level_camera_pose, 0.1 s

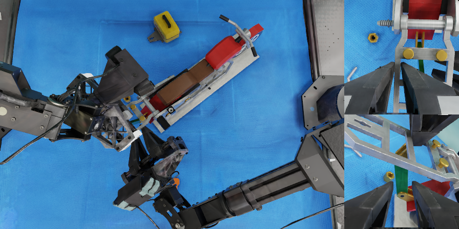R -53 556 68, -47 22 85, 70 -49 52, 20. L -85 519 112, 29 92 27, 65 1 -76, 6. Camera 675, 4 98 19, 100 -4 0
R487639267453522585570451552020 L479630278529592527565501424006

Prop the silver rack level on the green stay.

R489639264452524584570452553020 L479631278529592527565502424000
